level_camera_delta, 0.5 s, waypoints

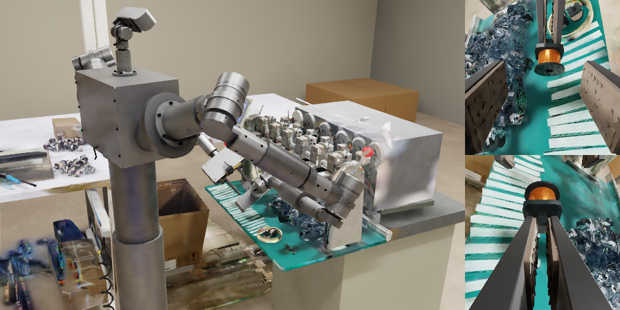R 76 737 1556, -4 54 84, 76 -53 37, 5. L 42 716 1607, 65 59 -47, -76 53 -38, 50. Camera 843, 0 34 94, 100 0 0

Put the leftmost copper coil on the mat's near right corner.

R500500500500500500495 L356480616463467537501
